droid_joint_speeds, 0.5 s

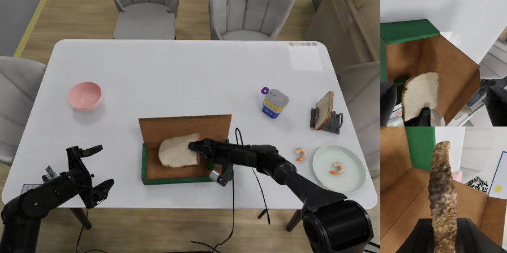R joints 17 95 -50 -82 -48 -49, 336 -29 159, 33 86 -38, -3 42 91, 14. L joints 6 52 -44 -36 50 -77, 250 217 237, 64 -37 -67, 76 25 60, 79. Camera -3 -5 896, 49 -1 -87, -1 -100 1

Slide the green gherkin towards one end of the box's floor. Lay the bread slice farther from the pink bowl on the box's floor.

[0.11, 0.14, -0.16, 0.00, 0.03, 0.03, 0.90, 0.00, 0.00, 0.00, 0.00, 0.00, 0.00, 0.04]
